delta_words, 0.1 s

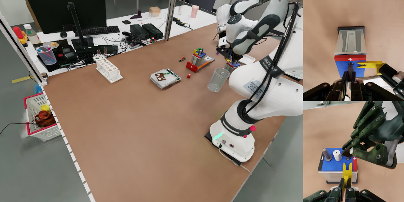R 623 541 977, 27 75 -60, -91 -1 -42, 8. L 650 527 911, 52 82 25, -43 0 90, 11. Camera 672, 6 75 66, 100 -8 0

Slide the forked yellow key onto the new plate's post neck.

R right 4 near 7 tipaway 1 close 8 L right 0 close 10
